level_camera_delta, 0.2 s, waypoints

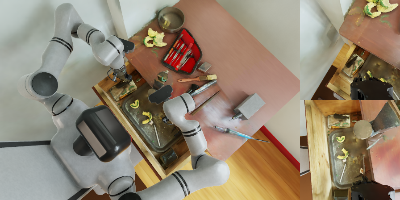R 95 831 95, 1 100 0, 85 -1 53, 4. L -130 811 282, -3 100 4, 94 4 -33, 20. Camera 842, 0 98 21, 100 0 0

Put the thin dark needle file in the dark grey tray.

R488525477500508500496 L500500500500500500501
